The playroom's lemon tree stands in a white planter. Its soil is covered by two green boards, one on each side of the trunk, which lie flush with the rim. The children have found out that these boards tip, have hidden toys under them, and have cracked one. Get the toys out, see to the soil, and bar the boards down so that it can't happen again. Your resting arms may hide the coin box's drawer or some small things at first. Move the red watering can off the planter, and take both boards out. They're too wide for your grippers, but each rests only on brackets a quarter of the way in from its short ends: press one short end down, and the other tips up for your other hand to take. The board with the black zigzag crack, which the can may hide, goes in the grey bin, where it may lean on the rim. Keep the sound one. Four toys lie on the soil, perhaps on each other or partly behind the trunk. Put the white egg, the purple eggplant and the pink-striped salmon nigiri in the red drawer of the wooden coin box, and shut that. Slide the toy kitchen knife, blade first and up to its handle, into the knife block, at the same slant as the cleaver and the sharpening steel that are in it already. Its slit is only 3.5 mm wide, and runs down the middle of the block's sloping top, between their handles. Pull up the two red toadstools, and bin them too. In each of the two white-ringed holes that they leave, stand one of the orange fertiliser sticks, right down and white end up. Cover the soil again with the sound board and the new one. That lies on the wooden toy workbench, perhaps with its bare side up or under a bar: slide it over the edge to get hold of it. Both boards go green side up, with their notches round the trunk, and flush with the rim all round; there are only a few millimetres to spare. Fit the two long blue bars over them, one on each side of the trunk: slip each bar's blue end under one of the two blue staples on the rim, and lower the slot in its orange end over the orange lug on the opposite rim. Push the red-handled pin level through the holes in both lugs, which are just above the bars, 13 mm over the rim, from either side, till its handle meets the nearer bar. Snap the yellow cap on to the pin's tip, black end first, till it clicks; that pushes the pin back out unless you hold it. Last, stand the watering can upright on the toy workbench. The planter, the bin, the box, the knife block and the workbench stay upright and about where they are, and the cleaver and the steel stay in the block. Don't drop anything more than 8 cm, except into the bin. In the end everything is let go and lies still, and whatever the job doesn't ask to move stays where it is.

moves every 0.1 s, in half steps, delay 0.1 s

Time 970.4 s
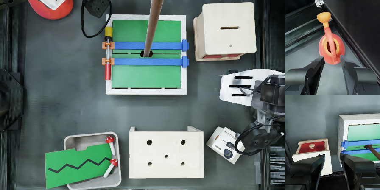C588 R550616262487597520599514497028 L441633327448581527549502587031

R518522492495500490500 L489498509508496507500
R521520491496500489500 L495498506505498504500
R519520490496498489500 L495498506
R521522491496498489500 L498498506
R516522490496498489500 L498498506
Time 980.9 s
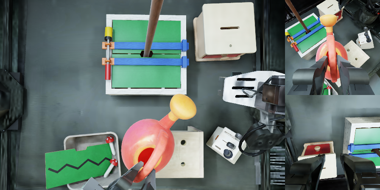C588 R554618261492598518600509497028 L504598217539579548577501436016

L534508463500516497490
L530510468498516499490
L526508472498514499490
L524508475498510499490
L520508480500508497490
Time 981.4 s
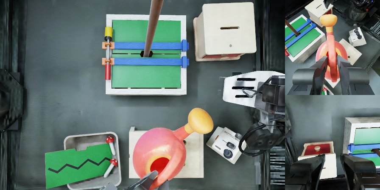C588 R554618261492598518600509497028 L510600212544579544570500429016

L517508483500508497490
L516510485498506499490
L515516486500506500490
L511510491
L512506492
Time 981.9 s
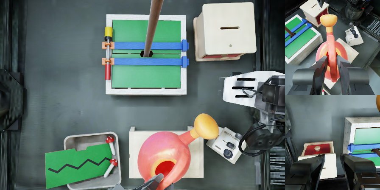C588 R554618261492598518600509497028 L512602210546578542568499427016

L511512493
L511510493
L511510493500504500490
L512510492
L511508493
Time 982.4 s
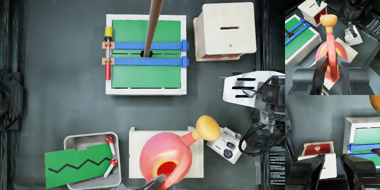C588 R554618261492598518600509497028 L514604209546578541567499426016

L508508497
L505502497
L505502497
L505502497
L505502497
L505502497
L505502497
L504500498
L505500497
L504500498
L505500497
L504500498
L504500498
L505500497
L504500498
L504500498
L504500498
L504500498
L507512495
L507522492
L505520494
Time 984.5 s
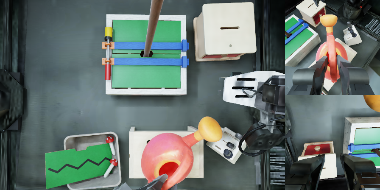C588 R554618261492598518600509497028 L515605209547578541566499425016

L503522497
L501522498
L500522500
L499516502
L499510502
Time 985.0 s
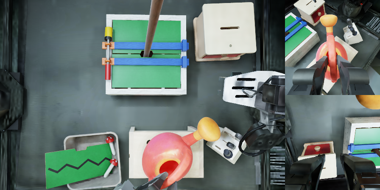C588 R554618261492598518600509497028 L515610209547578541566500425016

L499504502
L499504504
L497506503
L498510506
L498510506
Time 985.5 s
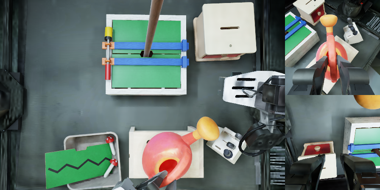C588 R554618261492598518600509497028 L515611209547578541566499425016

L497510503
L499508504
L499510502
L499510502
L499510502
L499510502
L499510502
L499510502
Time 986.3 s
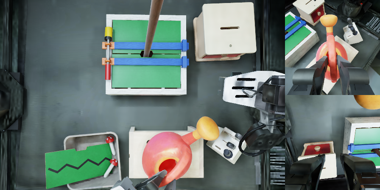C588 R554618261492598518600509497028 L515611209548578540566499425016

L499508504
L500508506
L502506504
L500506503
L500506503
L500508503500500503519
L502506504502500501519
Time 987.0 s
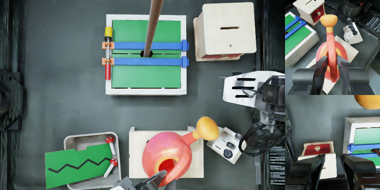C588 R554618261492598518600509497028 L515611209548578540566499425017

L502506504502500501515
hold
hold
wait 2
L492478488
L481458479
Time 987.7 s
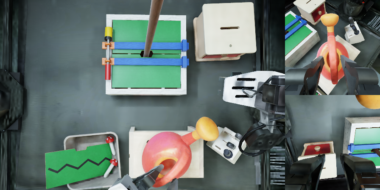C588 R554618261492598518600509497028 L515612210547578541566500425033

L467438471
L453428460497500497500
L436438477497496497500
L423446497498492496500
L428456510498490496500
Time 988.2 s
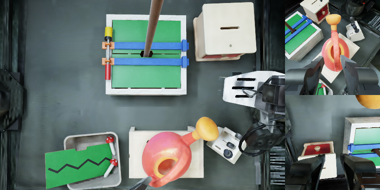C588 R554618261492598518600509497028 L507604207544579543568502427033

L428470523500488497500
L424480527500486497500
L423484529498488499500
L423486529498488499500
L428486528498488499500
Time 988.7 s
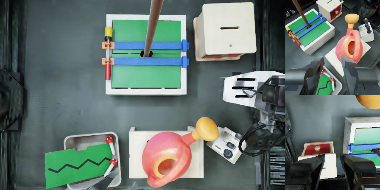C588 R554618261492598518600509497028 L492600213540578548576501435033

L436488522498490499500
L448490518500492497500
L465492510
L471494507500496500500
L472494505
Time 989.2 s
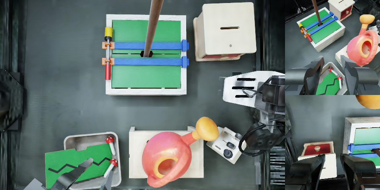C588 R554618261492598518600509497028 L481599218537578551581500441033

L473494503498498499500
L477494502498498499500
L480496502
L482496500498498499500
L480496499
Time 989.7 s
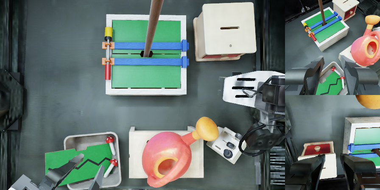C588 R554618261492598518600509497028 L477599221535578552582500443033

L481496497
L483496498500500500500
L488496495
L492498493
L494498495
